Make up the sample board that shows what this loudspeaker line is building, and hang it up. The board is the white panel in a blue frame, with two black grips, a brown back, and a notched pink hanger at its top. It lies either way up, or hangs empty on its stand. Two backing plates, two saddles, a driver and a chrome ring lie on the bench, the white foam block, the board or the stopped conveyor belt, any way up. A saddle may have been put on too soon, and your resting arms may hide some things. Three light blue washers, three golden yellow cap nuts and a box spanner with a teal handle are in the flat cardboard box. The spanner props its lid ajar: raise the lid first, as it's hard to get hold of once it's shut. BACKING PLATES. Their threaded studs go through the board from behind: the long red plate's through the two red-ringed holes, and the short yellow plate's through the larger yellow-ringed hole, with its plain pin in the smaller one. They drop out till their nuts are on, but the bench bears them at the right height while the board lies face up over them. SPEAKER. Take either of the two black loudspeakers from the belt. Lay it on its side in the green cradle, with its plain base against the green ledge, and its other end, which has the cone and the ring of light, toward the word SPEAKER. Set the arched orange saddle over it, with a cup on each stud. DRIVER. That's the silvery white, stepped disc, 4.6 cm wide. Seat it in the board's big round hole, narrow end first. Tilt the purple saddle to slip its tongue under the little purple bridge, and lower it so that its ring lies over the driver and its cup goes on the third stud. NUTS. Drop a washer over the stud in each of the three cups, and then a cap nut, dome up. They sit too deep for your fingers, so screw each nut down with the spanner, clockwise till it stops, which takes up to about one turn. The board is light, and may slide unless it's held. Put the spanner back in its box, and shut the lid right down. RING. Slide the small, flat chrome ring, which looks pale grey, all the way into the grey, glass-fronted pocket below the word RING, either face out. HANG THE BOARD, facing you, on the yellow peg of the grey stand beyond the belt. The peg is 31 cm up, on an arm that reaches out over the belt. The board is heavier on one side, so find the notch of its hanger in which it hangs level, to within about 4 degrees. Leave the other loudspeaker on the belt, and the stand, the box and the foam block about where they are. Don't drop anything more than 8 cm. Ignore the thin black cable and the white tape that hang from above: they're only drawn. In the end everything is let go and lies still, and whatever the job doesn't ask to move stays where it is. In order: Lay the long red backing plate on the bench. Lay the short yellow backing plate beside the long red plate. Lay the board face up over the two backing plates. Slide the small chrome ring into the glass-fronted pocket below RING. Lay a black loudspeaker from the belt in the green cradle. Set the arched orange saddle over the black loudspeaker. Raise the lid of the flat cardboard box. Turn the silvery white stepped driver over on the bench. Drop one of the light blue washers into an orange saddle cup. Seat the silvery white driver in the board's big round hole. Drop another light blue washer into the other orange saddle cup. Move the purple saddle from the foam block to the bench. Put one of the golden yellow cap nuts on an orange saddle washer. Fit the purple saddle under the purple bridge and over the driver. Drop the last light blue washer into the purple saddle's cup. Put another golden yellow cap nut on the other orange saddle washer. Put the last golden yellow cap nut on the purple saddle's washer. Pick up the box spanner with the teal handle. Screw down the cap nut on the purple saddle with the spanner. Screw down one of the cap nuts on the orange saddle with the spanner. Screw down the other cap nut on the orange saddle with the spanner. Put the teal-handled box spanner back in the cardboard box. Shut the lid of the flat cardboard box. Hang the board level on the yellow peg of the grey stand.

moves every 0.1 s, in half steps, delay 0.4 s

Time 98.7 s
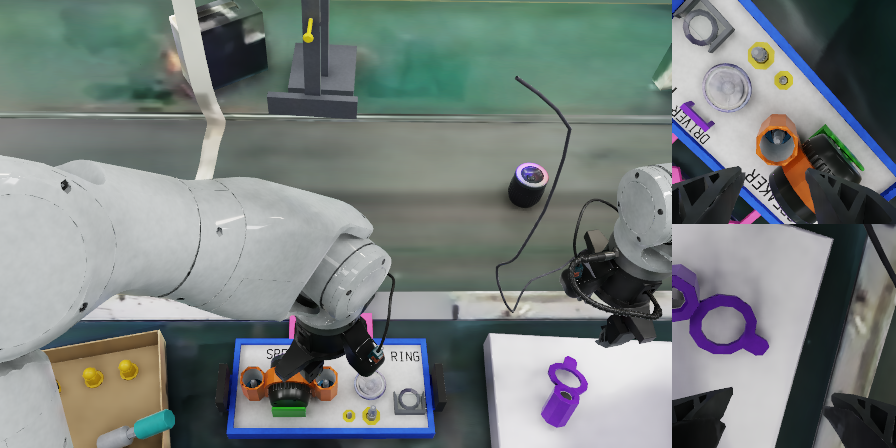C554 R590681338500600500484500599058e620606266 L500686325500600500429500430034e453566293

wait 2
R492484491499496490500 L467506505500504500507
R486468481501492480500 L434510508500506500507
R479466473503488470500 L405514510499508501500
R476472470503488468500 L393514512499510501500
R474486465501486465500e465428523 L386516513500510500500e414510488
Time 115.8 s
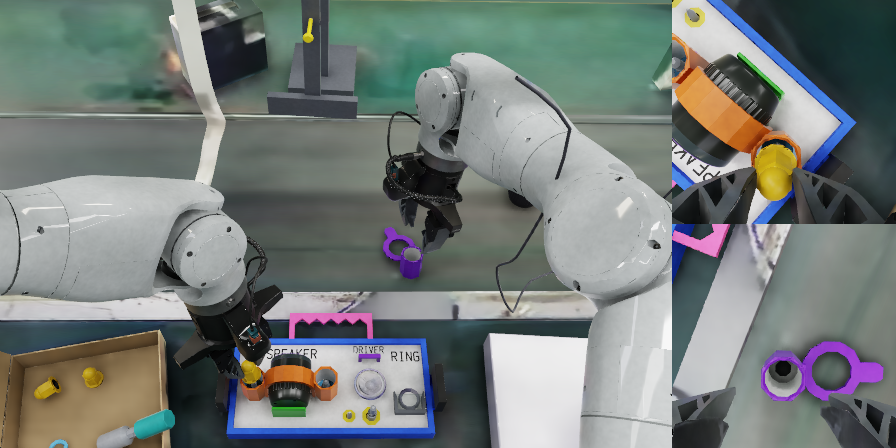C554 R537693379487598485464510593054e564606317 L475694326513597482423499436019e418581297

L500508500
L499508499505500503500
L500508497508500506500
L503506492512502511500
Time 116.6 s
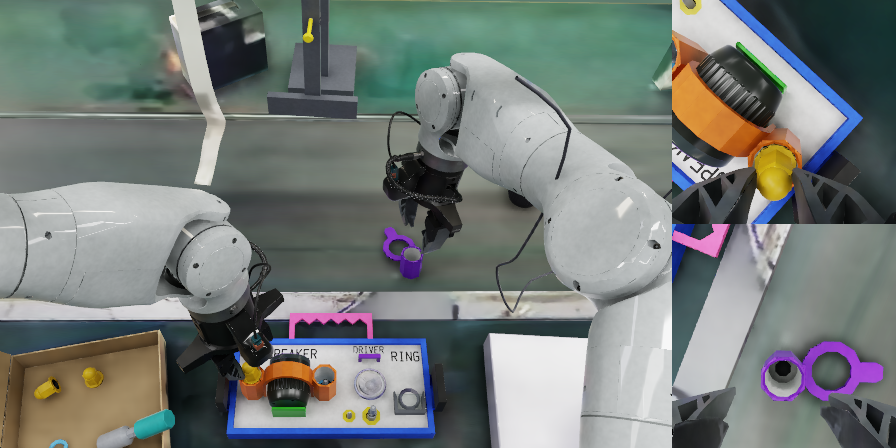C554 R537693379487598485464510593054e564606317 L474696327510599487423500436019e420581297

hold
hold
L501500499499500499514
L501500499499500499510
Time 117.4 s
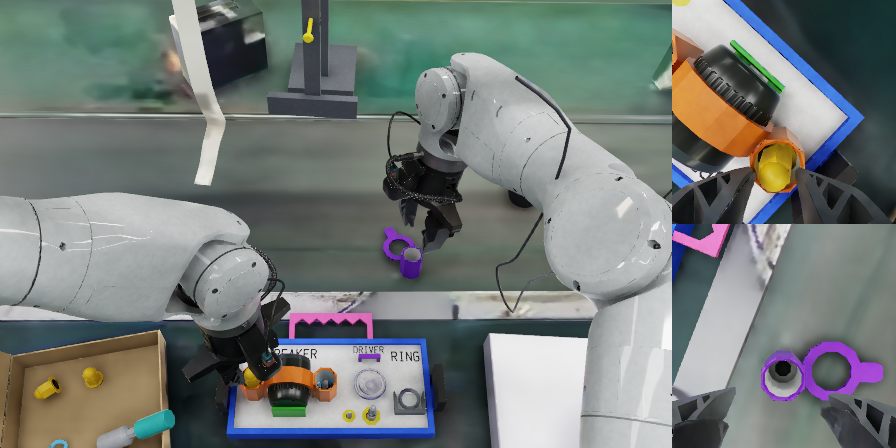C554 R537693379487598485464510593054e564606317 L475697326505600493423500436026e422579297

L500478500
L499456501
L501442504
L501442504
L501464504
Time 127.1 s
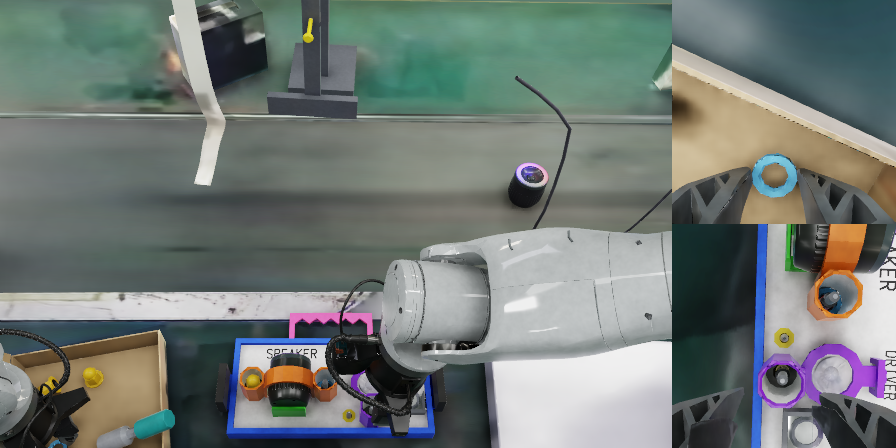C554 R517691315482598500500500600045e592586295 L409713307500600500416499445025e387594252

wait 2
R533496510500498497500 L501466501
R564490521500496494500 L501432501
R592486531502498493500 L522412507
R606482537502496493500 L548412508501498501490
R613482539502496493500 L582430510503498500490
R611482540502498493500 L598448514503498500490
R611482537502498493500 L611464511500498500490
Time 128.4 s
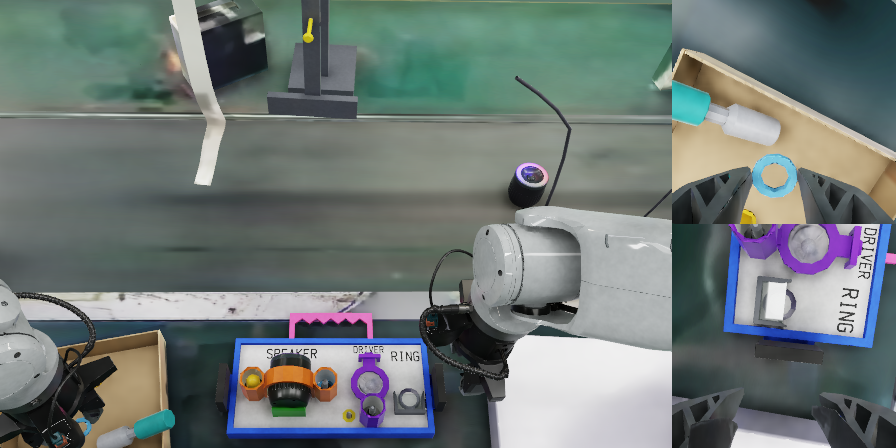C554 R548687324491600499492500600045e603583279 L426692308500600499419499441025e393583251

R613482536502496493500 L617492508
R600484534502498493500e518520481 L616492509499500501490
R588486529500498494500e516522488 L615492512500498500490e577488598
R547494517 L615494512501498499490e576500591
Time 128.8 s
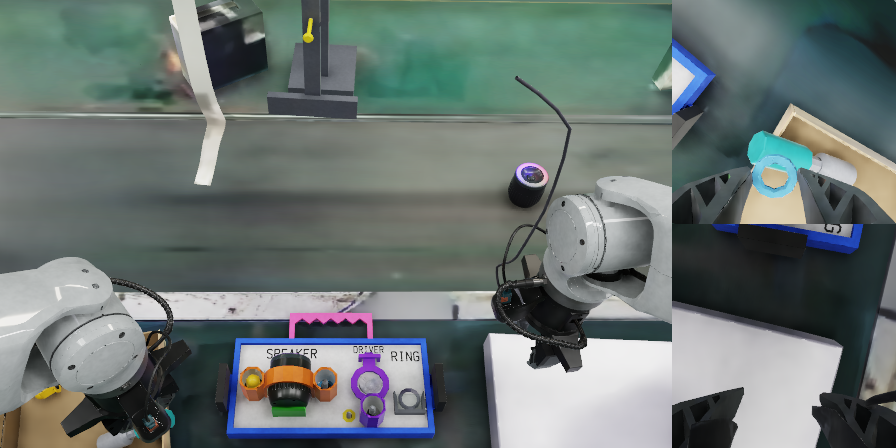C554 R570684331495600499486500599045e610586271 L449688310500600500422500437025e396583266

R518500505 L618494510501496499490
L617496511
L618500512500498500490
L618508512500496500490
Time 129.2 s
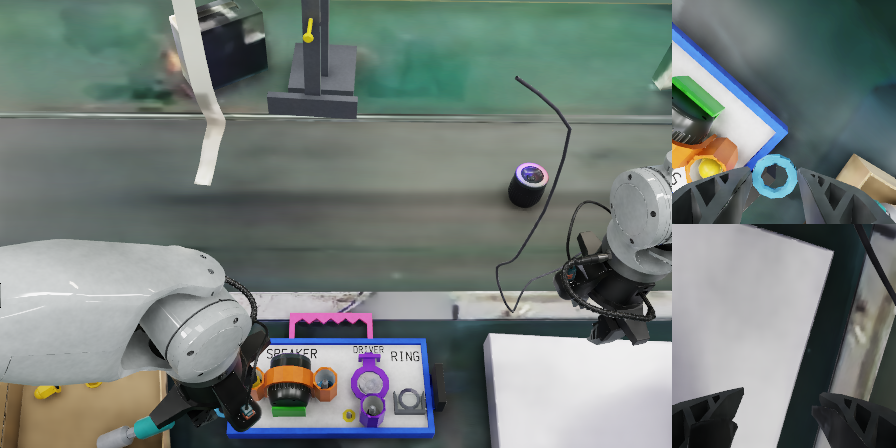C554 R588681337500600500483500599045e612589268 L472686312499600499424499435025e411577286

L618516512501496499490e596532562
L606526510500496497490e586542554
L599536506499496499490
L559546503
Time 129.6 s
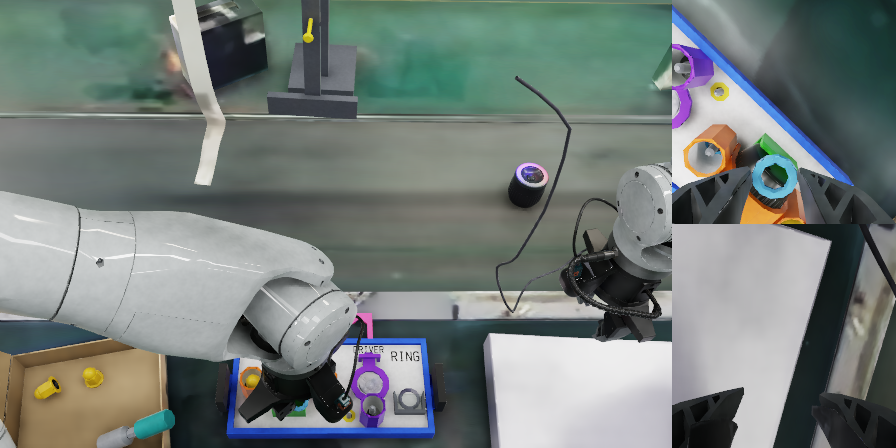C554 R589681338500600500483500599045e613589268 L495686313499600499426499433025e430578300

L528550502
L504532502
L500512500
hold
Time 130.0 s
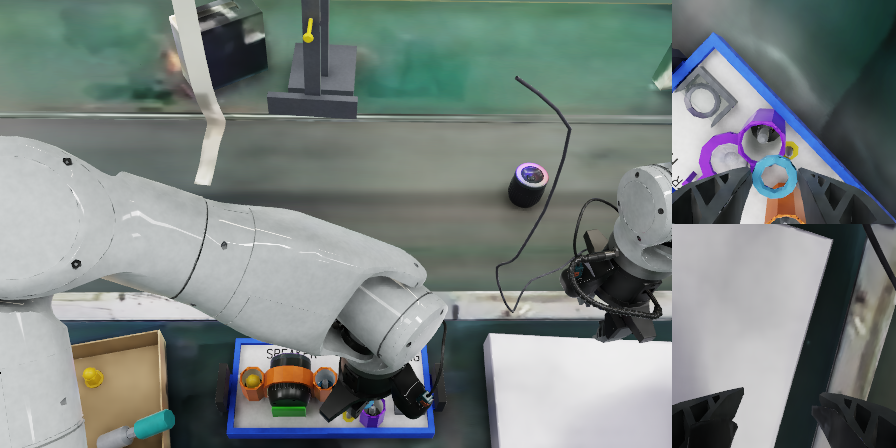C554 R590681338500600500483500599045e613589268 L514692315499600500428500431025e447584309

hold
hold
L500500503
L498500504
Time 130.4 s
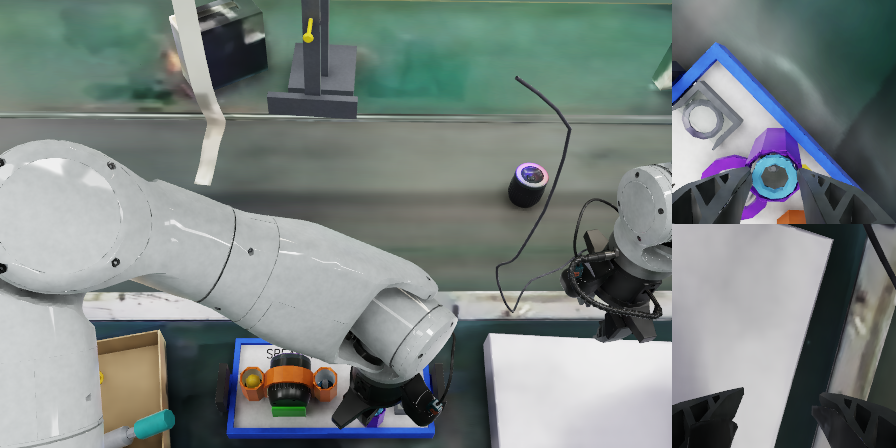C554 R590681338500600500483500599045e613589268 L516698315499600500428499431025e451588312

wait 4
L500498500499500499514
L500500500500500500510
L500500500500498500508
hold
hold
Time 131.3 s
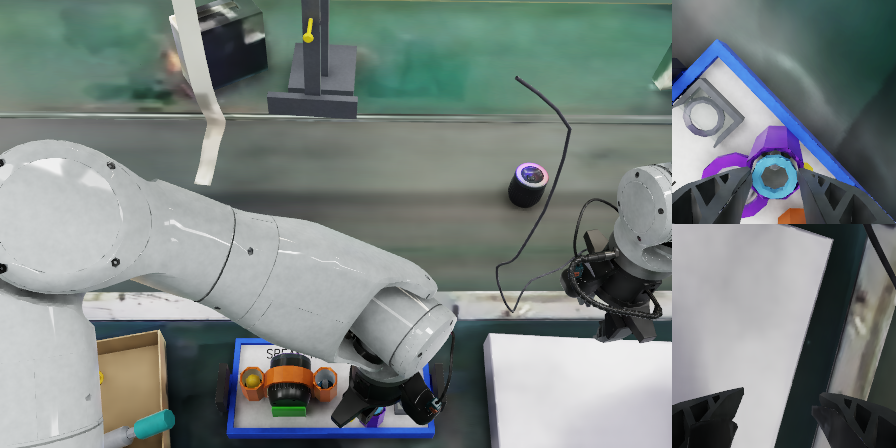C554 R590681338500600500483500599045e613589268 L516698315499600500428499430025e451588312

hold
L500478500
L500454500
L503442503
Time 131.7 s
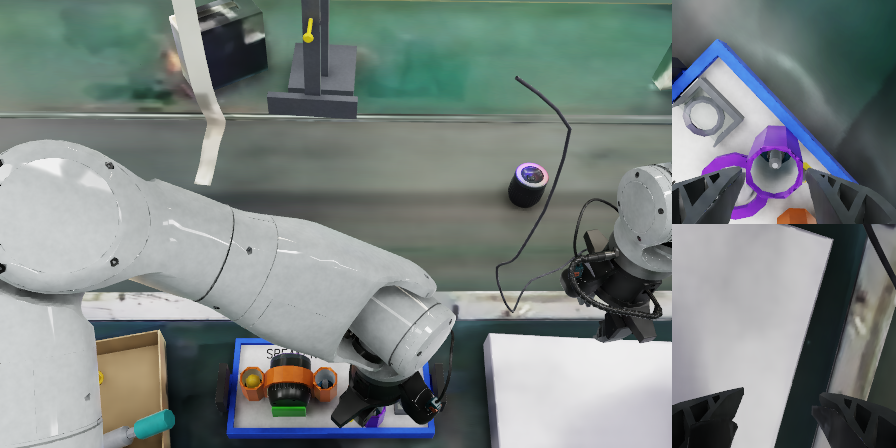C554 R590681338500600500483500599045e613589268 L516698316499600500428499430034e450588312

L503442500
L503464500
L501486501
hold
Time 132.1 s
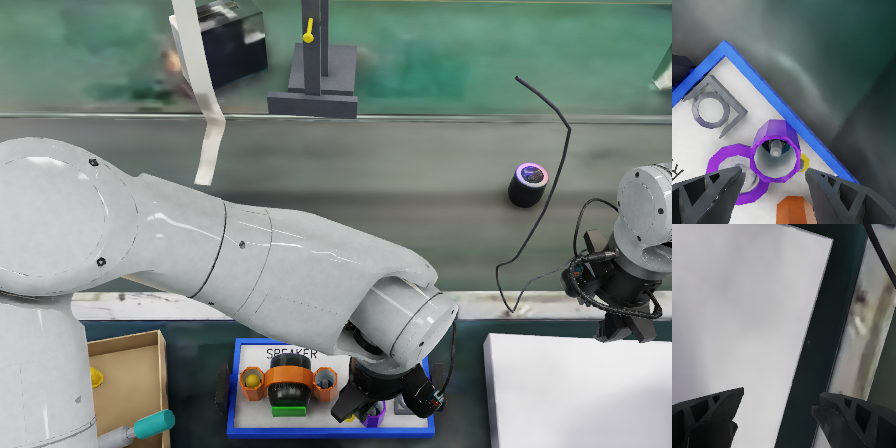C554 R590681338500600500483500599045e613589268 L516692316499600499429499429034e449585310

hold
hold
hold
L466504504501502501507
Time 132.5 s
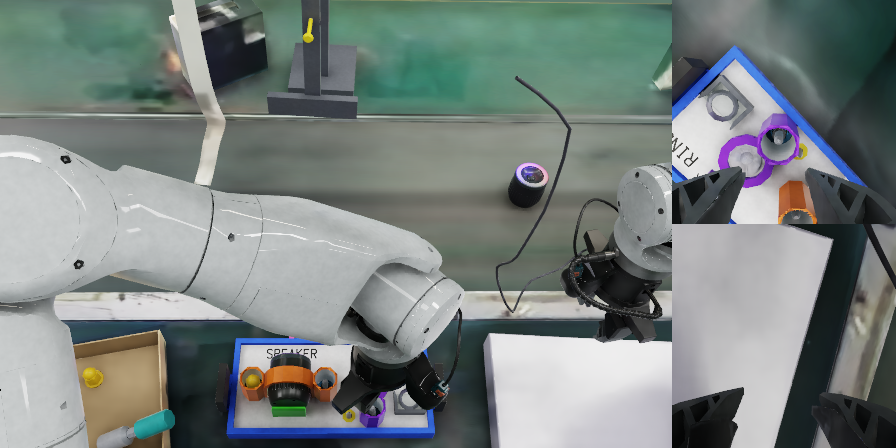C554 R590681338500600500483500599045e613589268 L516686316500600500429499430034e447582308

L432508507503502503507
L402512513504500504505
L387512515
L382512515504500504500
L380514513503500506500
L382514512503500506500e412508458
L380514513504498504500e409516452
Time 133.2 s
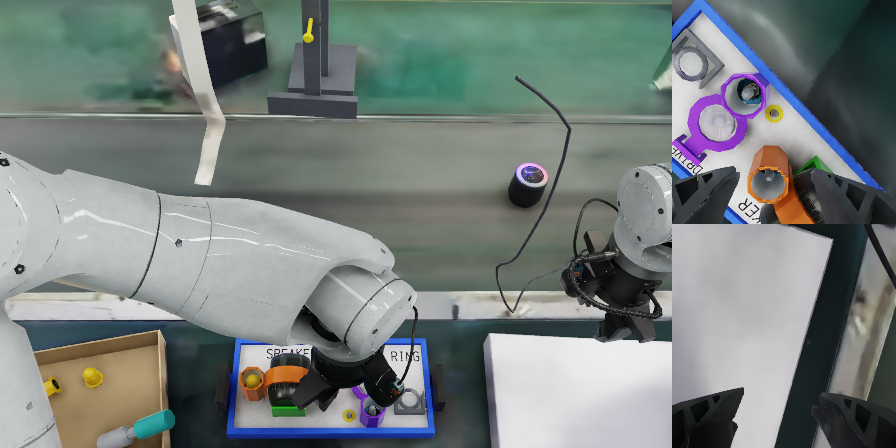C554 R590681338500600500483500599045e613589268 L502688318498600502428500431041e437580305

L385514509503498503500
L382514509501498504500
L382512512503498506500
L382512512
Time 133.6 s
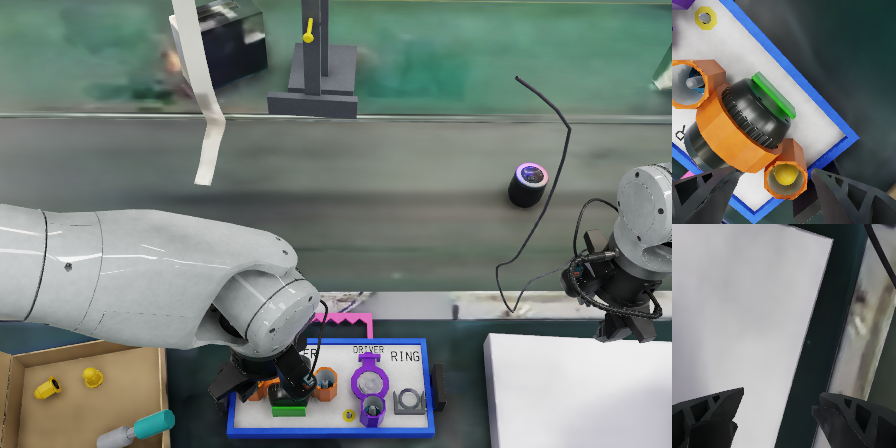C554 R590681338500600500483500599045e613589268 L478690322495600506427500431041e419580296

L385512512503498503500e429536429
L383514513504498504500e432544427
L386514516505498503500
L383512516
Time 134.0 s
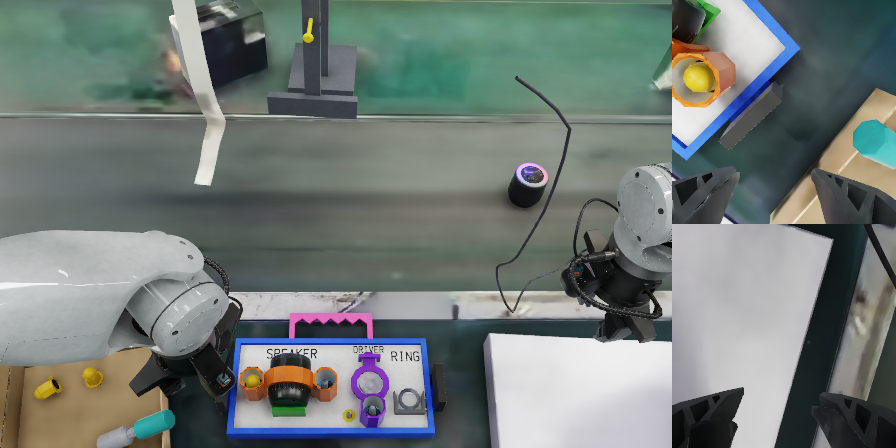C554 R590681338500600500483500599045e613589268 L455692325492599508427500432041e404584284

L394510514503496503500
L409508515504496504500
L450504507
L483502502e492514488
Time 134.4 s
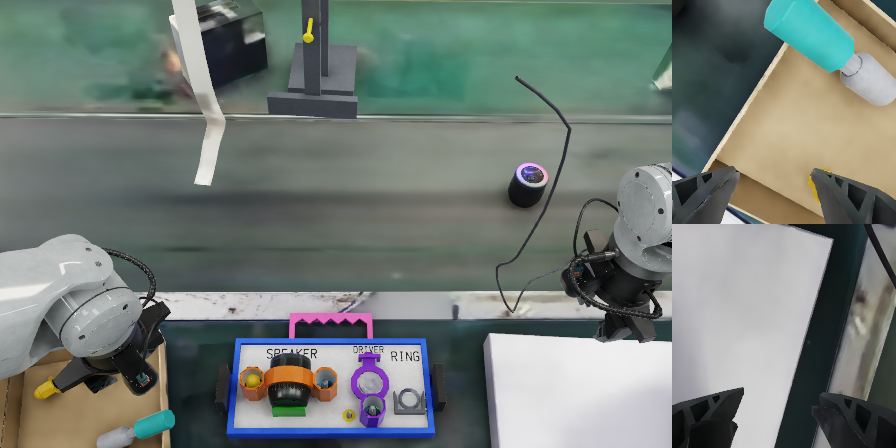C554 R590681338500600500483500599045e613589268 L431695328490599511426500433041e392591271

Le493512495
hold
hold
hold
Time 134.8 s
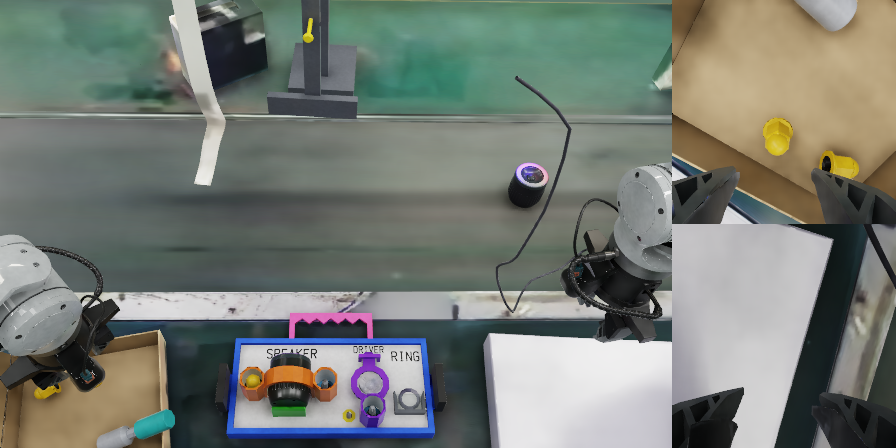C554 R590681338500600500483500599045e613589268 L417696330487598512427499431041e388595263

L497530505500502500500
L495562507500504500500
L494574500
L495566497497502500500
L496536498
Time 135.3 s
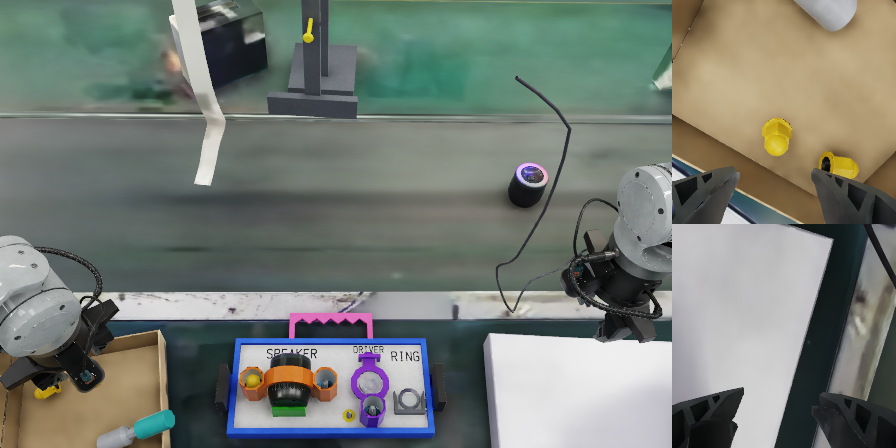C554 R590681338500600500483500599045e613589268 L417697331487598513427500432041e387597263

L497514497
hold
hold
L499500501500498500460
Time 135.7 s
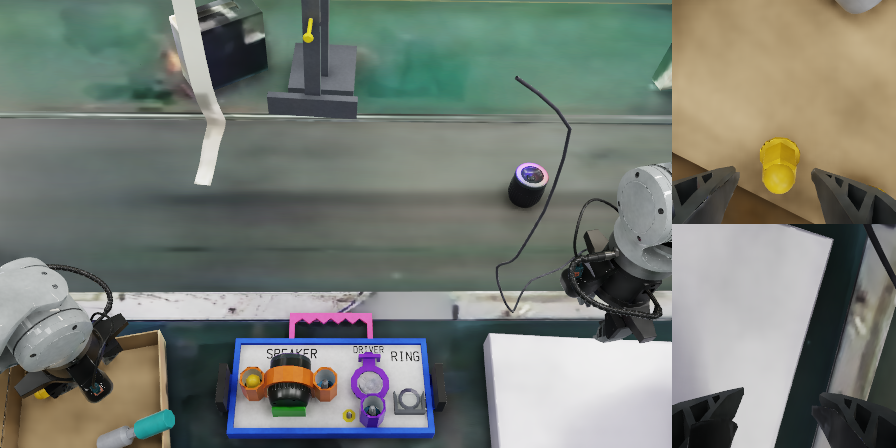C554 R590681338500600500483500599045e613589268 L416709332488598513425500434041e387600268

L499500501500498500460
L497500500500500500474
L499500499500500500483
L500500500500500500483
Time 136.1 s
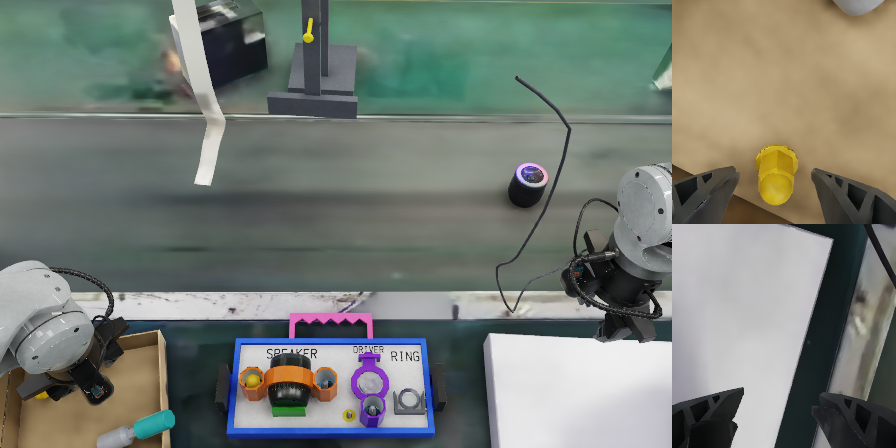C554 R590681338500600500483500599045e613589268 L416710331488598512425499434034e387601269

L500500500500500500483
hold
hold
hold
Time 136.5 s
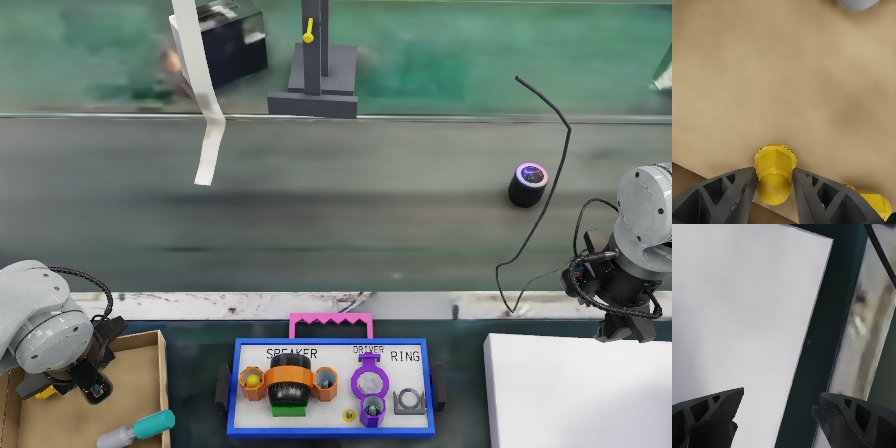C554 R590681338500600500483500599045e613589268 L416710332488598513425499433019e387600268

hold
L500466500
L500432500
L527410503500500497490
L549406501
L579422502500504497490
L596440500497506497490e525466534
L608462495493506495490e534466553
L614472495495506494490
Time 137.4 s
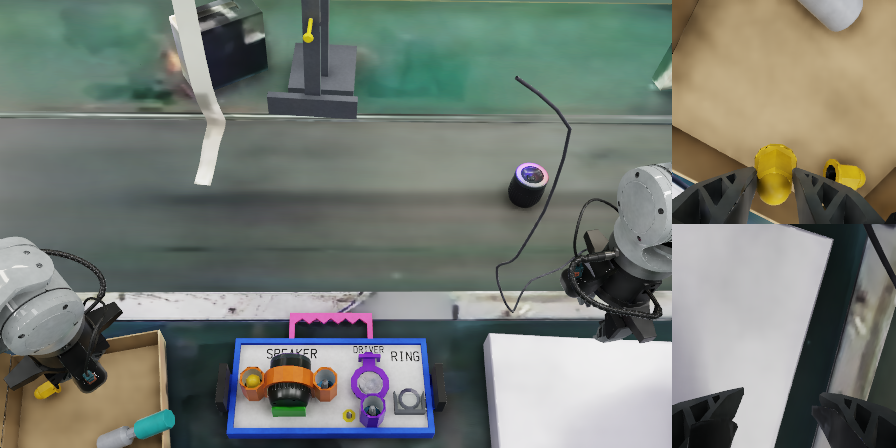C554 R590681338500600500483500599045e613589268 L419697331489599510427499432019e388597265

L617482492495506494490
L615486491493506495490
L614490492495504497490
L615488497496504496490
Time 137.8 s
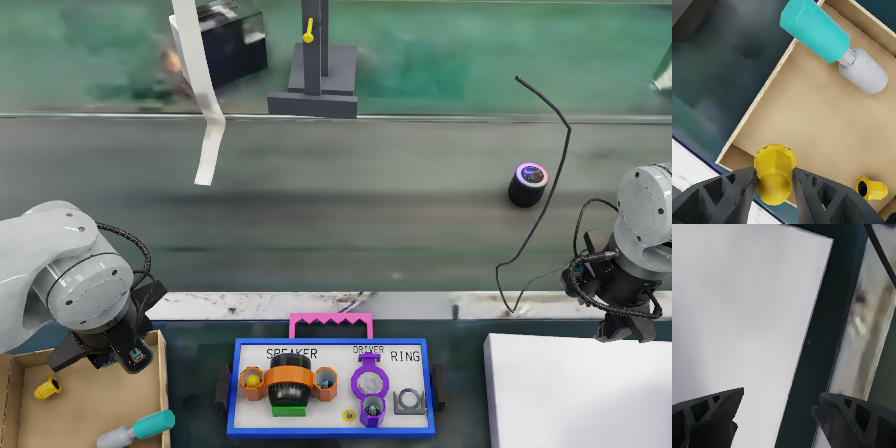C554 R590681338500600500483500599045e613589268 L438686330492599508426499433019e393589272

L616492495493504495490e563494567
L616494495493504495490e566502567
L618504491493504493490
L618512494495504494490
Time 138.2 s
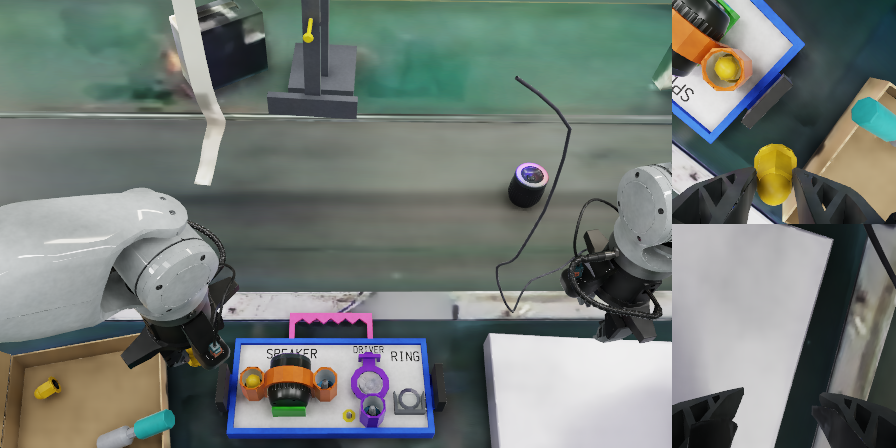C554 R590681338500600500483500599045e613589268 L461683328496600503425499434018e405583285

L605528495495504494490
L597540494495504494490
L556550493
L526554496
